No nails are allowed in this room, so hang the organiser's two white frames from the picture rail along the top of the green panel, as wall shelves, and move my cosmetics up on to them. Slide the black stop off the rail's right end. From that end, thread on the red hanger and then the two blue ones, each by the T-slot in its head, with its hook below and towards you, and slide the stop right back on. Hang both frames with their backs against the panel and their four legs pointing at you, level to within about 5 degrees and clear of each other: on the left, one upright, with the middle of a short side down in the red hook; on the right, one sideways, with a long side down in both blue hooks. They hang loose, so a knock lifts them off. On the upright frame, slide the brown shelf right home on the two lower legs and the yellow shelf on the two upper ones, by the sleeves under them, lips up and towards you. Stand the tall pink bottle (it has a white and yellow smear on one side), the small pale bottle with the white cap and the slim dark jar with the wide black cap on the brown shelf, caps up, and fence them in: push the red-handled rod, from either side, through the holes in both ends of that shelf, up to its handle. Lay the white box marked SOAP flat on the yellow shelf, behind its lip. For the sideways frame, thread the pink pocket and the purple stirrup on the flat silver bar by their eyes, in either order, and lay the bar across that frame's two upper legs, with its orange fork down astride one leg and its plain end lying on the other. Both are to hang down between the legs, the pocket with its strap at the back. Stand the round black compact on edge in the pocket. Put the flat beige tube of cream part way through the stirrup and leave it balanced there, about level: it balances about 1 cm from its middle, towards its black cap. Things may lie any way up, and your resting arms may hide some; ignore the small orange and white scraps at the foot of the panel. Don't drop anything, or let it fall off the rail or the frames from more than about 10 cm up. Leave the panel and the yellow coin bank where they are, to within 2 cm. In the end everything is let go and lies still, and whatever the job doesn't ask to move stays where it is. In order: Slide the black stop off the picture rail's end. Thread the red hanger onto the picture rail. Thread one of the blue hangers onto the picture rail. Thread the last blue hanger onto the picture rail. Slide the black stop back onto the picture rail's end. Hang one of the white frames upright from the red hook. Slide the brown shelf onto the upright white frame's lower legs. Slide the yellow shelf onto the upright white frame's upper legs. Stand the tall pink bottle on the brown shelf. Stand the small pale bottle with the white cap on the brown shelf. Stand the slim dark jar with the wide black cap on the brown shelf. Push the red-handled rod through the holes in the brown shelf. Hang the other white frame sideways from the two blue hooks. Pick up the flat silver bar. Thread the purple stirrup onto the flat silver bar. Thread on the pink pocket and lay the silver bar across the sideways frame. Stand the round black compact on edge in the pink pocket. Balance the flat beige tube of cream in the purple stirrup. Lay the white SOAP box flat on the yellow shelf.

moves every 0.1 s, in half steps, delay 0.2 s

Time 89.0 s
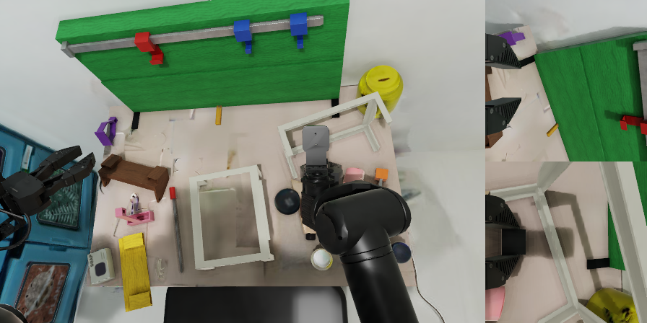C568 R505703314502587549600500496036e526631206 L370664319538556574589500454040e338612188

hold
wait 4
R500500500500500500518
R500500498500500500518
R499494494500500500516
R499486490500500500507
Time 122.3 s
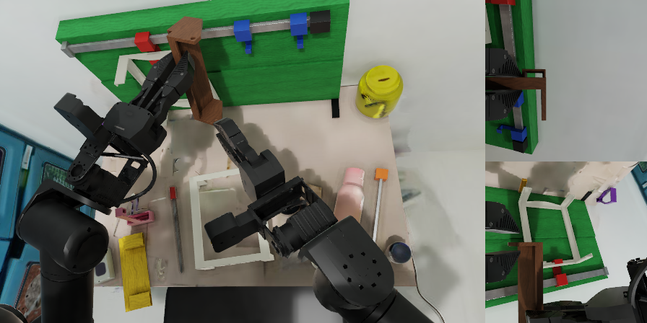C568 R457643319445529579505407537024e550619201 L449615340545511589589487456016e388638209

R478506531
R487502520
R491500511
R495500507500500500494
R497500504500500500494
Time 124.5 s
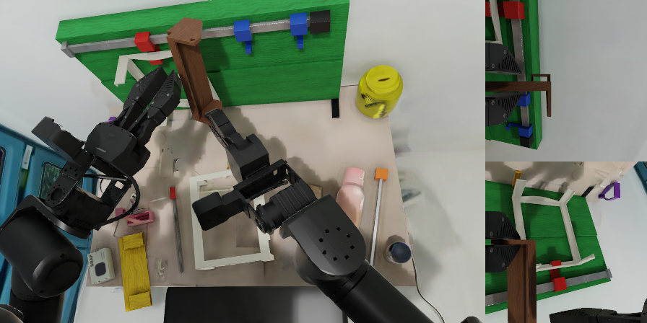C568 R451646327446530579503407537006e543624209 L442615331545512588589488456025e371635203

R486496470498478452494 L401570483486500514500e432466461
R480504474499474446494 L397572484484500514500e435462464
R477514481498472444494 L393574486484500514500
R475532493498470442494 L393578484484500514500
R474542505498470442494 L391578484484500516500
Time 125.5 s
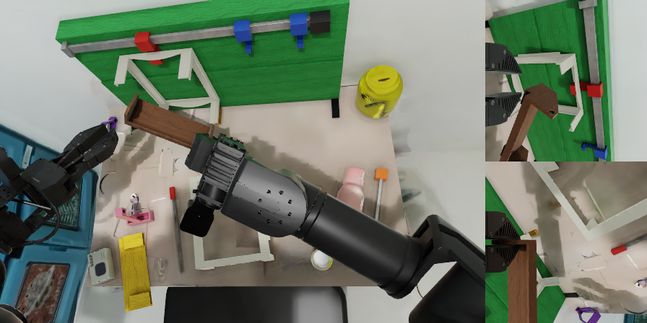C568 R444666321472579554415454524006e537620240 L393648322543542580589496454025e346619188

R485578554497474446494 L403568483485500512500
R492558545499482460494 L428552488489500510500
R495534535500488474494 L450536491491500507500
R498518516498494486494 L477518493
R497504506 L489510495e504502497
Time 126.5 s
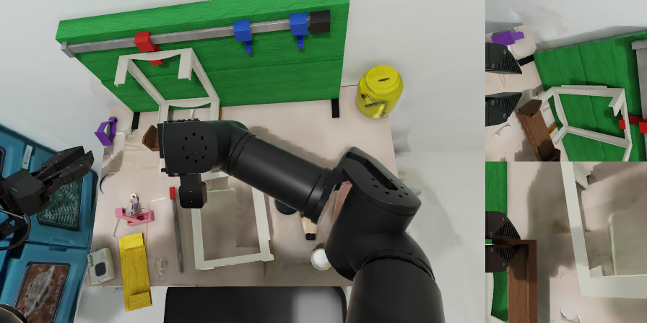C568 R440686333502588548400500503006e514614263 L370663319538556574589500454025e339613187

L498504498
L497504496
L497504496
L498504498
L499506496
L499504496
R500498502 L500504498
R499498504 L500504498
R499498508502500502494 L500504498
R499498508 L500504498
R501498510 L500504498
R501498510 L500504498
R499498506
hold
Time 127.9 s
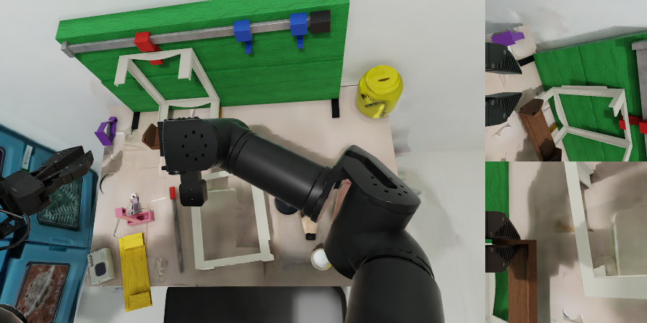C568 R440686335501588548400500503006e514614263 L370663319538556574589500454025e339613187

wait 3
R501500504
R501500508502500500494
R502500512
R500500512
R500502512
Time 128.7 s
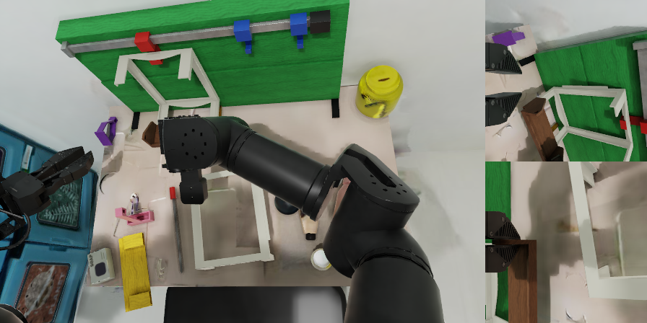C568 R440686336501587549400499503006e513613264 L370664319538556573589500454025e339613187

R500500512
R501500508e504488512
Re505490509
R503498504
hold
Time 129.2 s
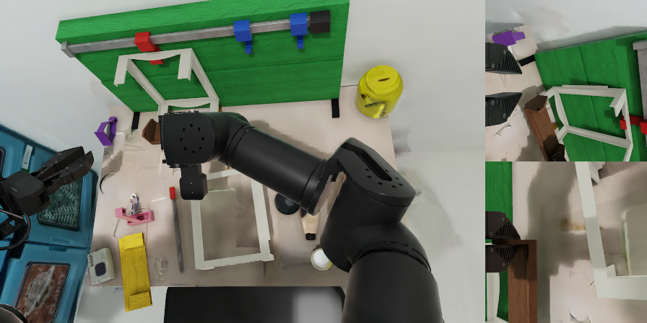C568 R440686338501587549400499503006e513612265 L370664319538556573589500454025e339613187

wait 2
R501500504
R501500508
R498500518
R497500525
R500498528
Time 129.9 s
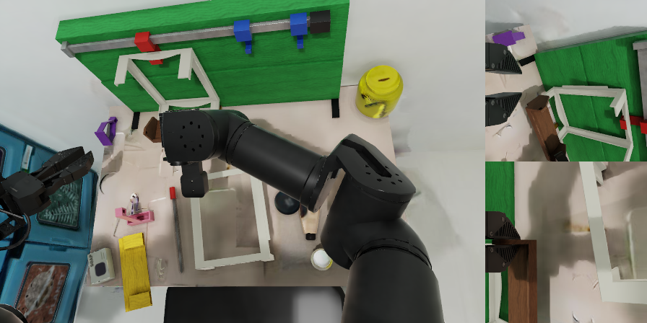C568 R440686340501587549400500503006e512611266 L370664319538556573589500454025e339613187

R500500528
R498500518
R500498516e498484514
R500500516500500502494e498482514
R502498518
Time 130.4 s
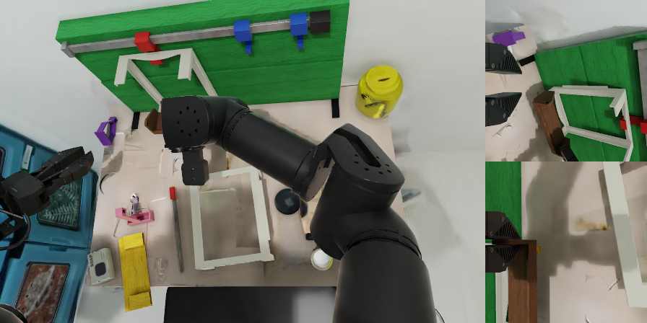C568 R440686346501587549400499503006e509608269 L370664318538556573589500454025e339613187

R504500512
R499500510
R497500510
R497500510
R497500508
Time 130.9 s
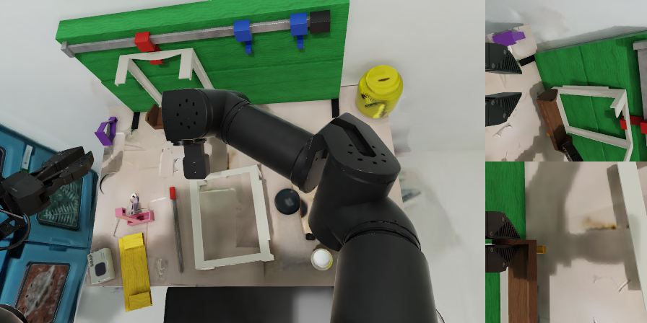C568 R441686349501587549400499504006e509606271 L370664318538556573589500454026e339613187

R499498506
Re499488508
Re501490508
R503498504
hold
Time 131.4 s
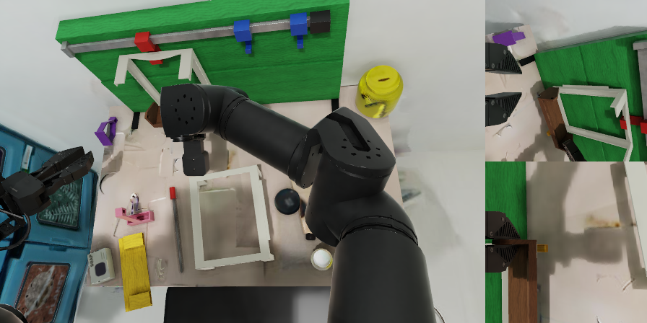C568 R441686351501587549400499503006e508604272 L370664318538556573589500454026e339613187

hold
R500500502500500500517 L503494490502508502507
R500500500500500500517 L505488479504518503507
R499494496500500500514 L507482461509536509511
R498488488500500500506 L511478444512550513508
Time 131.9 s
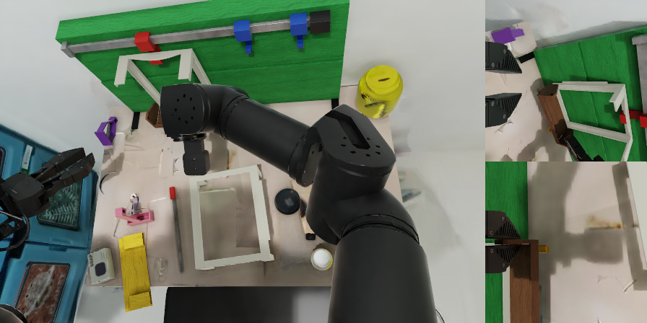C568 R441686351500587549400499503012e508604273 L371663317542555572586501450029e338612187

R499476480 L511488430510556517510
R498468472 L514496423511560519507
R500460470498500502500 L515506417509562519509
R500458468498502502500 L517512415507560519507
R520468469497512510500 L519518415505560522509
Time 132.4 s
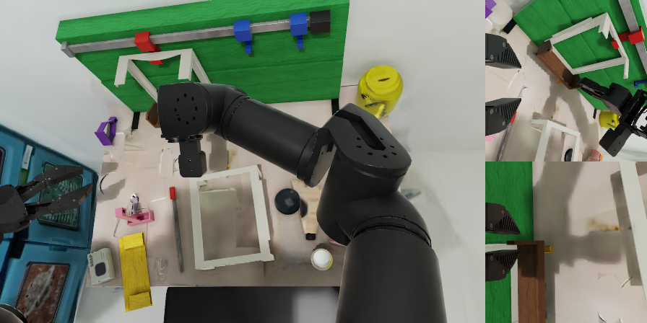C568 R441679348501587550400499504022e513604272 L377659299566556550550516415042e330602187

R534478469495520521500e565512475 L521522414505560524507
R564494469492532529500e589522454 L523530414503560524509
R579500469493540535500 L524534412501562524506
R588508466491546542500 L525538414501562526508
R590508464490546544500 L525540418501560526506
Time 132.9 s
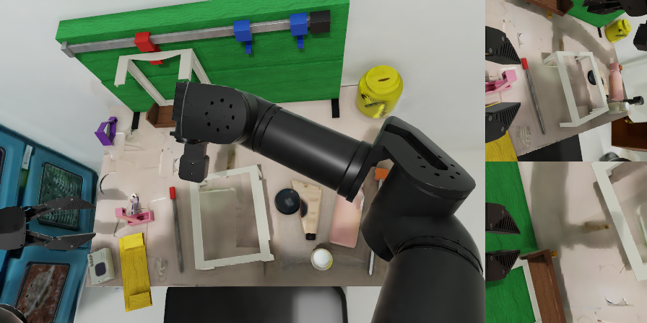C568 R450671342494588548405481523022e528607265 L382666276570570513493525403054e323594195

R592508463489546542500 L526540422502560528509
R592506465489548542500 L526542424502560530507
R590506464489546542500 L525546428502558530508
R592506463489546542500 L525548430502558532506e497506571
R594508463489548542500 L522550437501558534508e525568535
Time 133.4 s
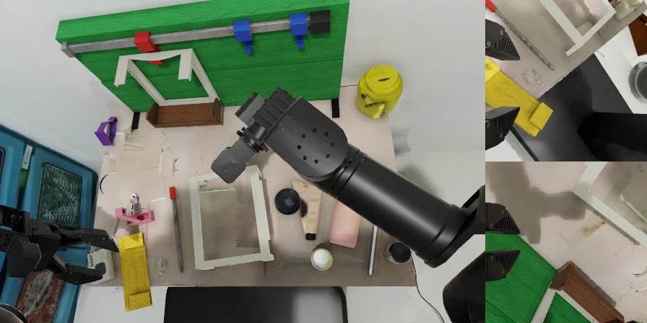C568 R473671336479586547437451561022e549611243 L386678255546587480438515423065e318589208

R594508465489548540500 L529548444500556532506
R592508463489546540500 L533548457504550528506
R592506465489546542500 L527546462504548528500
R596506465489546542500 L519534473503536522500
R596506467489548540500 L516524484502522512500
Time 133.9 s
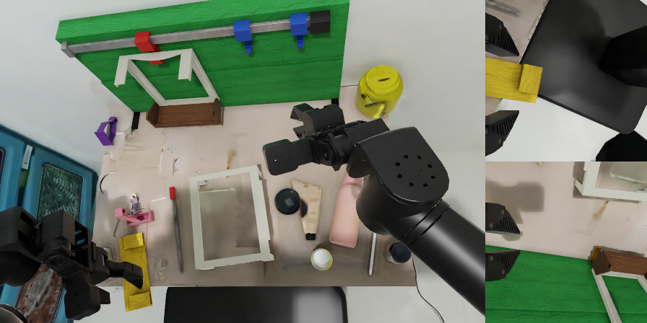C568 R498670329466578553498443582022e562607218 L389694239496595470406486468075e326606217

R594506465489548540500e496500408 L505512495501510506500e505506526
R594506465489548542500e479512406 L504502499e494490529
R596506467490548544500 L497498504
R599506469491548542500 L503498504
R599504471491550542500 L503498504
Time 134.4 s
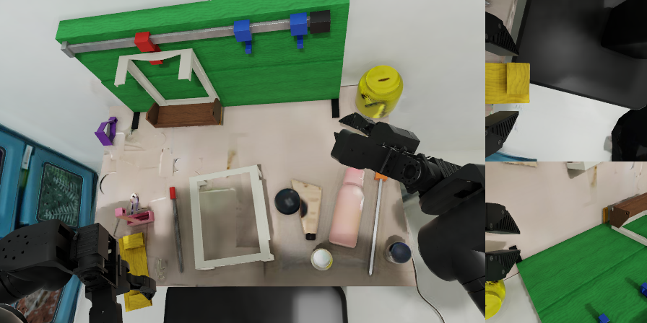C568 R519669323463569562547457577022e563605199 L391697237488595471405481477075e331612220

R597504469489550542500 Le492490519
R591502472491546540500 Le491488521
R585500474493544537500
R564502479494532527500
R544502484496520519500
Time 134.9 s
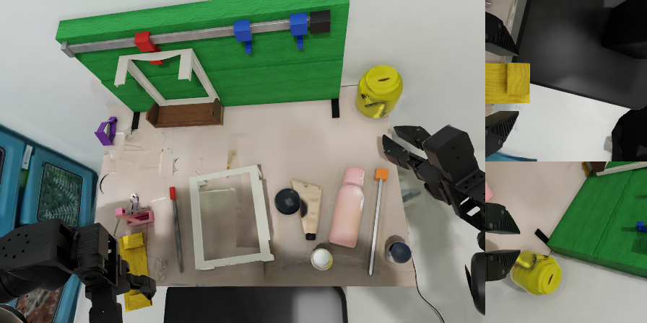C568 R542668317467561572586488550022e553610185 L391697237488595471405481477075e330611222

R521502491499510510500
R507504495 Le496494513
R497504496 Le497494510
R500502498
hold
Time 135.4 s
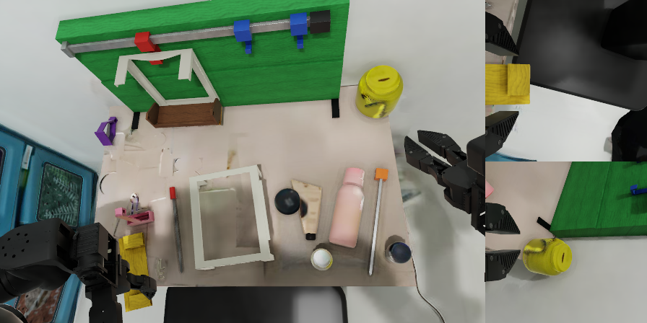C568 R550669315469558575592499538022e549612182 L391697237488595471405481477075e329610223

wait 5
L500506498
L497510496
L495522493
L492532489
L494538485
L494540483e505506507
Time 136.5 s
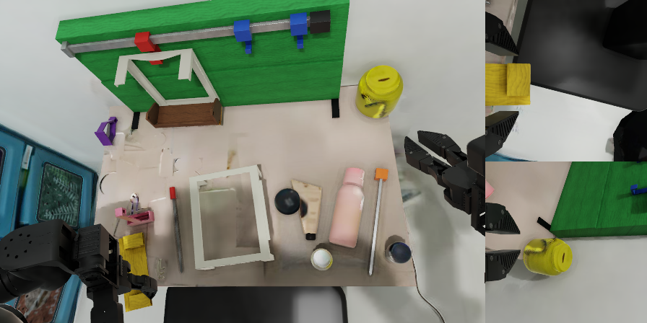C568 R550669315469558575592499538022e549612182 L391699237489595472404482477075e329610223

L494534485e503504510
L491526491
L494516497
L497510496
L498506498
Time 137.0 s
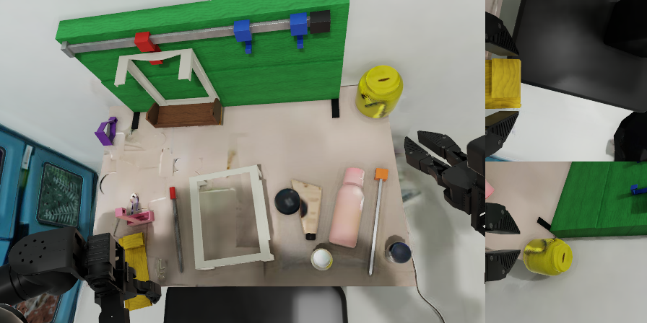C568 R550669314469558575592499538022e549612182 L390707234488595471404481477075e330611224

L500504498
L500504498498502502460
L500504498500502502460
L498502500500500500460
L498502500500500500460
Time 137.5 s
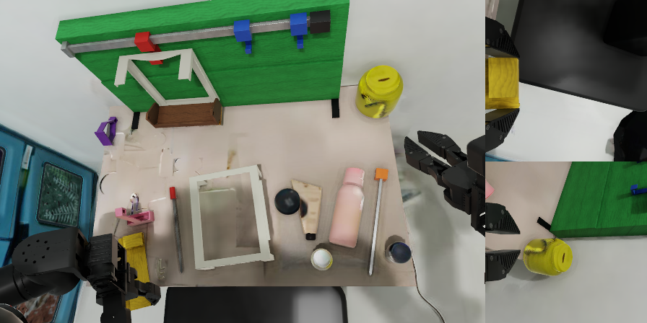C568 R550669314469558575592499538022e549612182 L390708234487595471404481478066e331612224

L498502500500500500460
L498502500500500500460
R500500498 L500490500
L500480500
L502454502503494492490
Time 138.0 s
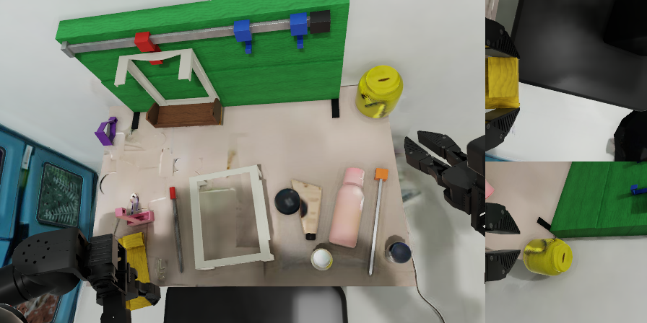C568 R550669314469558575593500538022e549612182 L390708233488595471404481478066e329609224

L506436503504490483490
L511424507508484473490
L517420508511478464490
L513410508511476460490
L517404510512476456490
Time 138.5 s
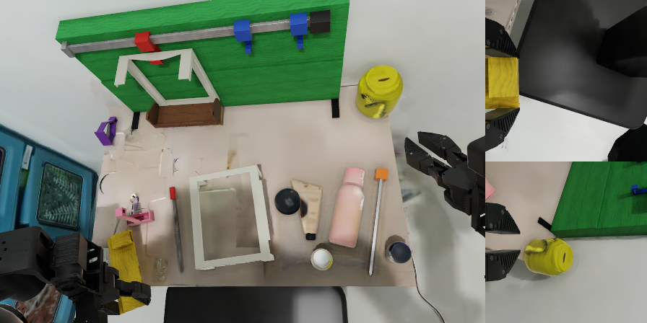C568 R550669314469558575593500538022e549612182 L393692235511596476406502466066e321590224

L518398512510476452490
L521396509507476447490
R484494498 L520398515505478445490
R469488494504500497500 L521400517501478445490
R436476486507498495500 L520408530497476446490
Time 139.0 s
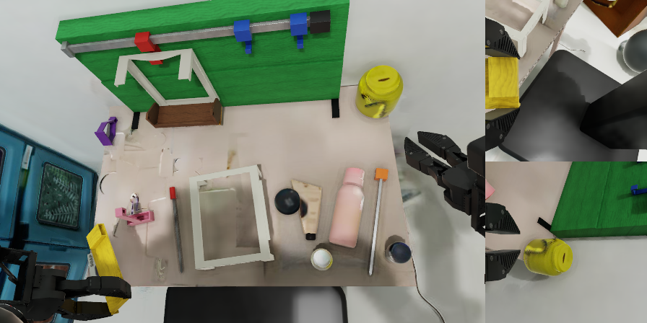C568 R549668314469558575593499538022e548612180 L402664238561579492430549448066e314551229

R410468480509496495500 L523412535493476445490
R394458476514496496500 L528418545488478443490
R390454475514496496500 L531424550484480444490e486570504
R385450473514494498505 L533434562477480447490e488600504
R387448473516494500505 L535442564471482447490
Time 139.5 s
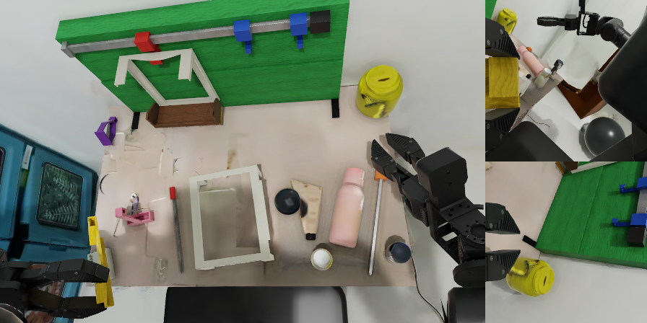C568 R528658310471551581591491539022e541611171 L411639247594535503476569432066e315553227

R387448473516496502505e460488459 L534454572465484450490
R385450473516496502500 L533462578459486453490
R386448475519496504500 L532474585456488458490
R385450473519496508500 L532482587454490460490
R383454471519494509500 L532490589451490462490
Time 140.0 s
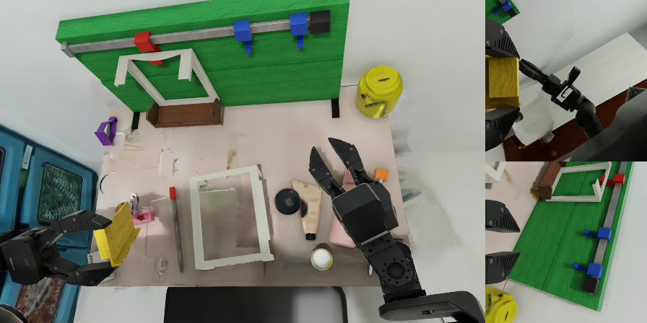C568 R503645305468539586590484540027e533609163 L420626264599496511511546412066e316582224

R381458472519494509500e497494492 L532496590447492465490
R381466472522494513505e498504502 L531500593445494467490
R375474470524492515505 L529502595445496469490
R382494476527494519505 L529504597446496471490
R388502479527494523500 L527502599444496471490e531540508
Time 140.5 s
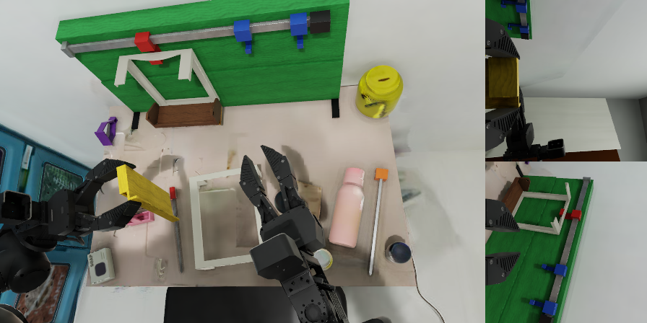C568 R470632298462515591590483541031e528609161 L428624292591472530527486405066e326605224

R410518492521494519500e485552552 L526504599444496471490e531536508
R430518507516496514500e492552562 L520502606446492471490
R456510516509496507500 L520504604448492475490
R474504520 L518502601450494476490
R490500513 L512498575463496483490
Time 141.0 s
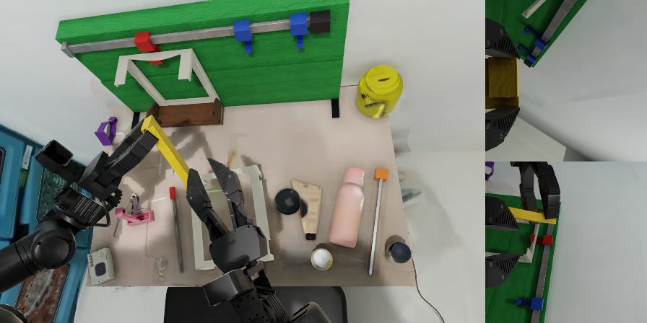C568 R451633296458493591591489541033e524618168 L433627317582471550523437426066e333613228

R497502504e521508521 L509496549479496491490
Re525504519 L503498524489498495490
R496500501 L503496506
hold
hold
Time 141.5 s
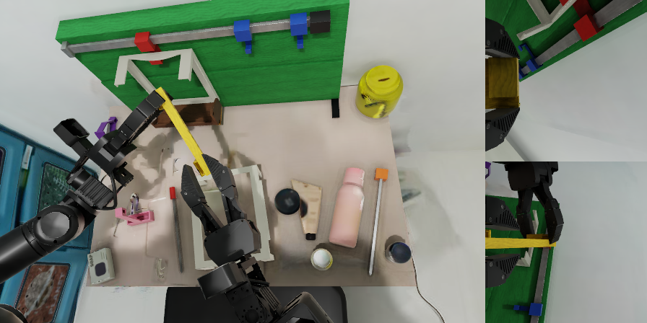C568 R449633298458492590590489541033e525621173 L435627331577476559517419445066e337616232

hold
R499502506
R497500510498500500500
R491498523
R486494534496500503500
R482492543e498524543
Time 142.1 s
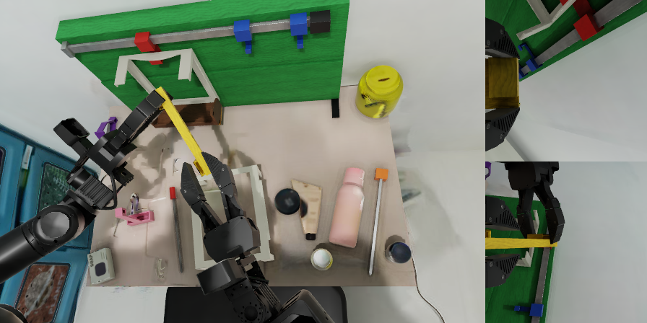C568 R449634300458493590590490541033e524622174 L436627331577476559517418445066e337616232

R478490547e499526553
R476490548
R478494545
R480496535
R486496528e506514542
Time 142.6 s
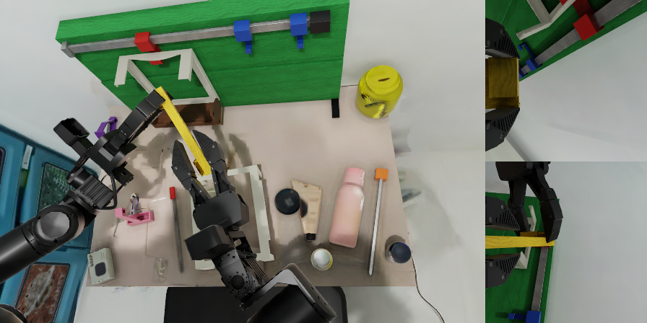C568 R444633311458494591591491541033e522627183 L436627331577475559517419444066e337616232

R490498517e519508538
R493498509
R495500505502500498496
R499502504
R498500502500500500468e514500516
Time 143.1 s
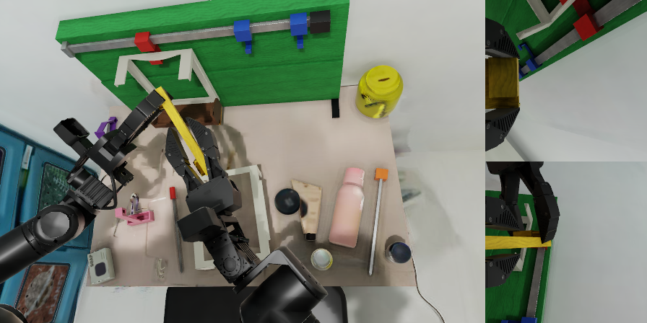C568 R442632316458494591591491541033e522629190 L436627331577475559517419444066e337616232

R498502500500500500469e519500518
R498500500500498500480
R498500500500500500485
R498500500500500500485
R498500500500500500485
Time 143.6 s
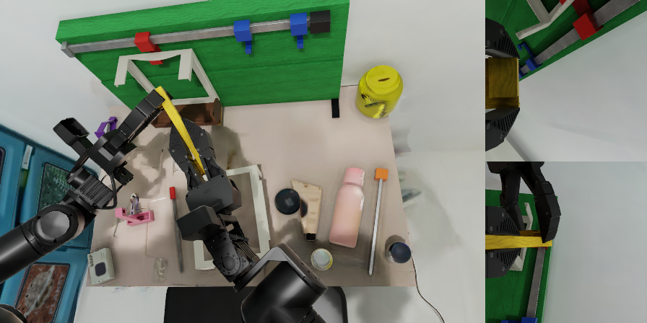C568 R442632316458494591591491541016e524629193 L436627331577475559517419444066e337616232

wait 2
L500502500500500500514
R500500500 L500502500500500500511
L493504495500500500509
L487506490
Re512500511 L473512481
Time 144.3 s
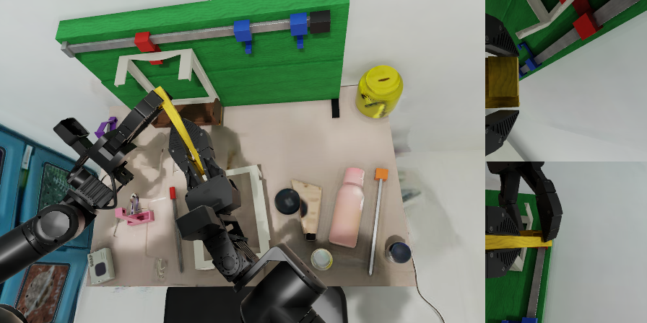C568 R441632316458494591591491541016e524630193 L436627331577475559516419444074e336615232

Re514500512 L462512475
R494500503507496493490 L450522474499498510500
R489502508513494488490 L442526477500496518500
R478504515525488474490 L427538484503494534500
R466504519536482465490 L415550485502492548500
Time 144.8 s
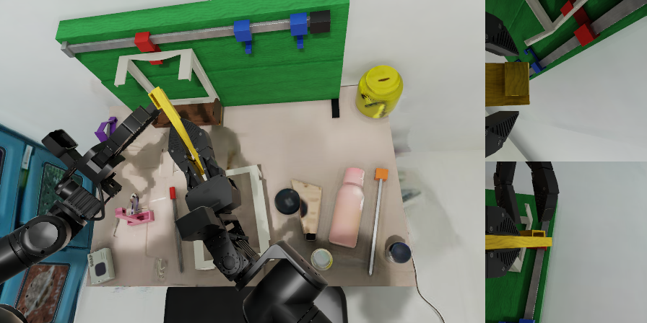C568 R440632317456492589589486542016e527630198 L426631325578480559522420444075e329608228

R465508525541480458490 L402556489504490558500
R463508527542480456490 L400558489502490562500
R464506529542482456490 L398558490503488564500
R462506529544482454490 L399558487503490564500
R461506527542484452490 L401562483500490563500
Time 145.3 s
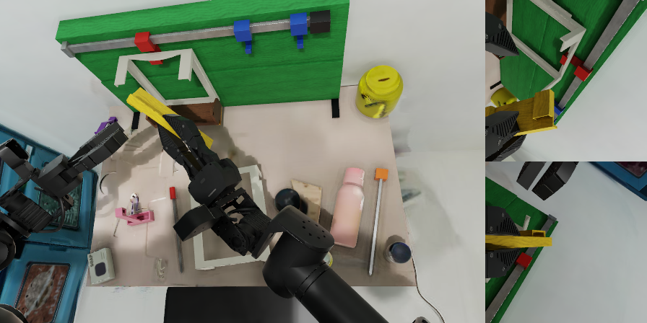C568 R431634321439482577571444544016e530630212 L404644323574514566560441445075e318589226

R464506529542484452490 L397560486502490562500
R463504527542486452490 L403558485502490558500
R466504529542488452490 L407554486502490556500
R467502525538488454490 L434542487499494540500
R469504524534490455490 L457526492500496526500
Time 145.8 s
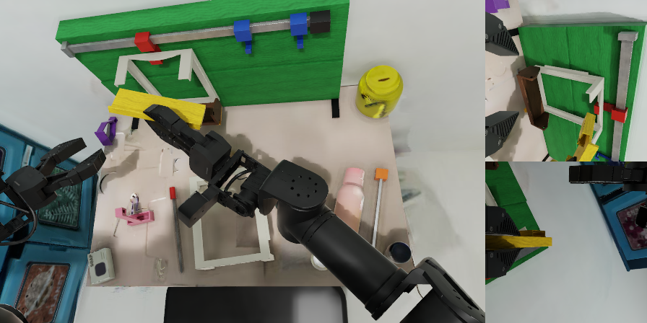C568 R420637328420488559527405518016e532627232 L375660320545551573588491453075e313570226

R478500519526494468490 L479514495500498514500
R485496512517496479490 L494506497
R493500505509498489490 L497504496
R498496502 L496502499
L496502499
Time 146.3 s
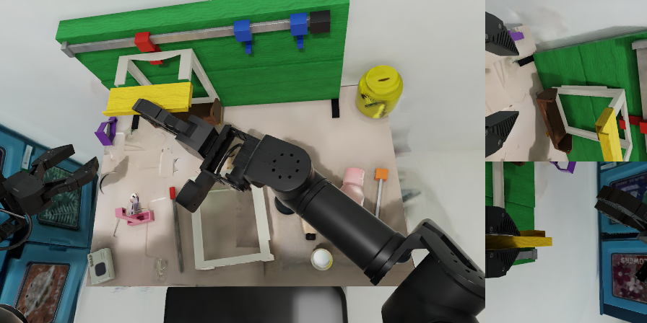C568 R415638332415499553501400500016e532623241 L370663319538556574589501454075e313566226

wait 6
R500500502
R501500504
R501500506
R499498506
R499498506498502502490
R499498506
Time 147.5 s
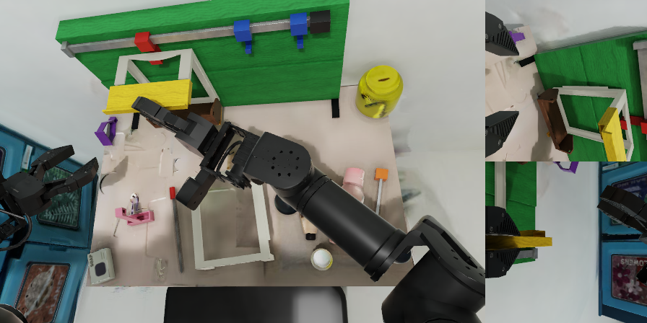C568 R415637333415499553500400499016e532623242 L370664319538556574589501454075e313566226

hold
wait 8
R502502500
hold
hold
hold
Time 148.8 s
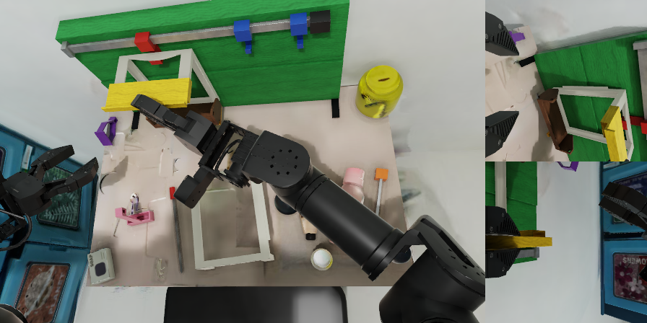C568 R415637333416499554501400500016e531623242 L370664319538556574589501454075e313566226

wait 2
R500500502
hold
R499498506
R497496510
R498496512
R500498512500498500490
R499498508
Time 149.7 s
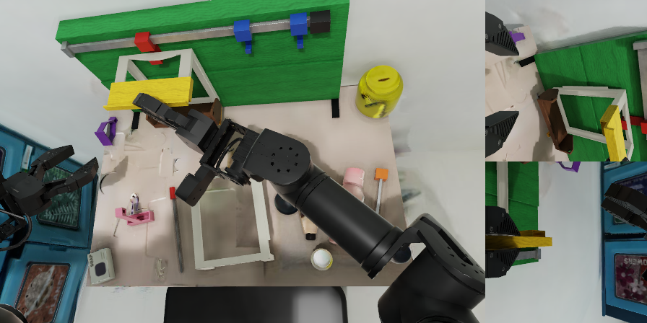C568 R415638335416499554501400500016e531623243 L370664319538556574589501454075e313566226

R499500506
hold
hold
hold
hold
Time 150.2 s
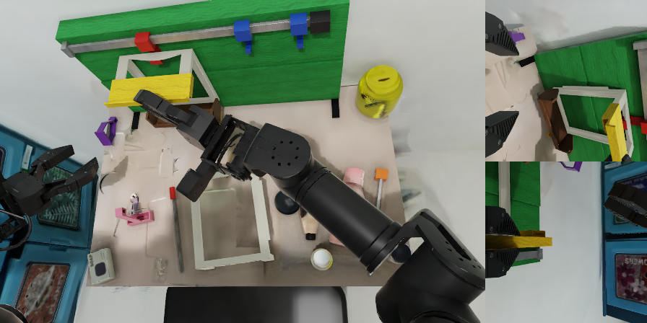C568 R415638336415499553501400500016e530622244 L370664319538556574589501454075e313566226

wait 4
R501500504
R501500510
R501500520
R501500526
R502500530
R502500530
R501500520
